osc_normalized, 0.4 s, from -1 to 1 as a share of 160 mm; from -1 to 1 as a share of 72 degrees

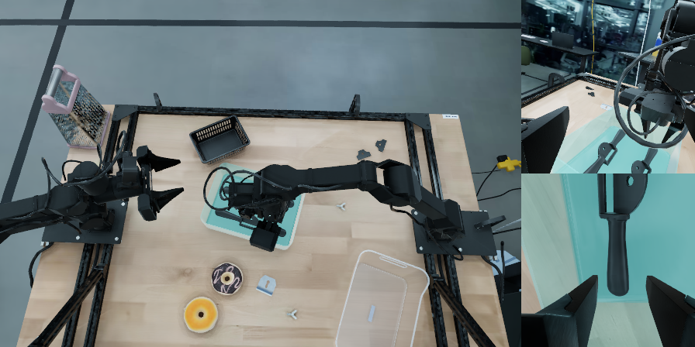R -6 -11 60, -7 -2 -100, 95 -32 -6, 33. L 62 225 202, 24 -97 1, -95 -24 21, 80. Camera -298 21 1029, 41 1 -91, 3 -100 1

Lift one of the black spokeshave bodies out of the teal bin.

[-0.016, 0.035, -0.081, 0.035, 0.017, 0.014, 0.20, 0.000, 0.000, 0.000, 0.000, 0.000, 0.000, -1.00]
